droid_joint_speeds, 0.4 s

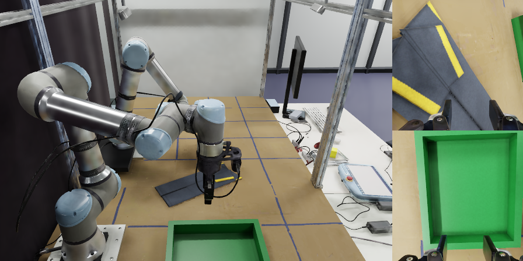R joints 70 -99 106 -98 -90 -17, 448 -391 290, 0 0 -100, -3 -100 0, 46. L joints -84 -107 -129 -31 44 14, 489 97 92, 12 -71 -69, -19 -70 69, 46. Camera 393 -1074 903, 2 88 -48, 100 -2 0

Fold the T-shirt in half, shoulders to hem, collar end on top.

[0.00, 0.00, 0.00, 0.00, 0.00, 0.00, 0.48, -0.24, -0.16, 0.56, -0.48, 0.69, 0.77, 0.48]
